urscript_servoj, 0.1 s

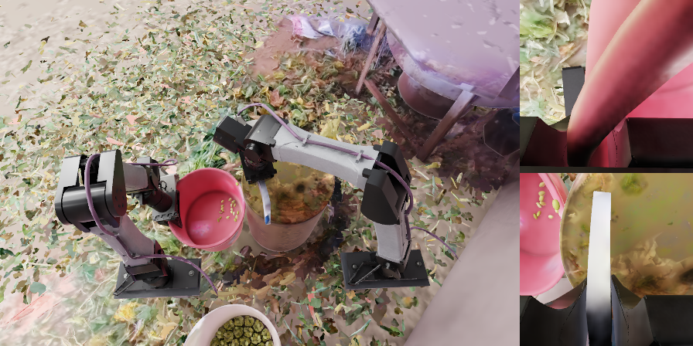R joints 59 115 103 -66 14 45, 226 32 412, 32 4 -95, 22 -98 3, 18. L joints 8 99 31 -24 14 6, 169 295 225, 0 -25 -97, 4 -97 25, 13. Camera -139 38 1141, 47 -1 -88, -4 -100 0
servoj([1.0280, 2.0120, 1.8024, -1.1578, 0.2518, 0.7775]) # right
rq_move(203) # right
servoj([0.1415, 1.7350, 0.5414, -0.4137, 0.2487, 0.1049]) # left
rq_move(216) # left

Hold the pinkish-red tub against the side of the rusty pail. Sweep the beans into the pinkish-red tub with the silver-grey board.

servoj([0.9417, 1.8838, 1.6868, -1.1124, 0.2140, 0.6605]) # right
rq_move(255) # right
rq_move(255) # left
